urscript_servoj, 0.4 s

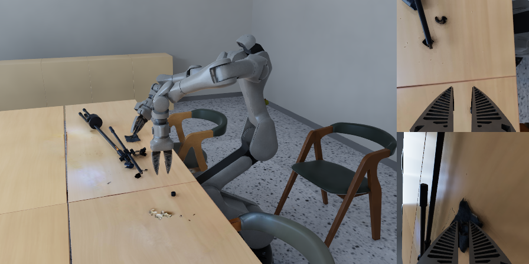R joints -35 -60 -26 -36 115 -71 -3, 431 -457 38, 54 45 -71, -55 -45 -70, 20. L joints -37 55 126 -112 -33 48 -51, 332 244 84, 1 -2 -100, -100 -3 -1, 41. Base. Camera 492 1762 831, -20 -92 -34, -98 21 0
servoj([-0.6124, -1.0435, -0.4573, -0.6221, 2.0086, -1.2401, -0.0563]) # right
rq_move(211) # right
servoj([-0.6437, 0.9530, 2.1906, -1.9486, -0.5715, 0.8442, -0.8935]) # left
rq_move(167) # left
set_base([0.000, 0.000, 0.0000])

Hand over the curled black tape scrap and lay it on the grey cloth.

rq_move(209) # right
servoj([-0.3612, 0.7183, 1.7530, -1.6951, -1.1905, 1.3675, -0.3695]) # left
rq_move(165) # left
set_base([0.000, 0.000, -0.0005])
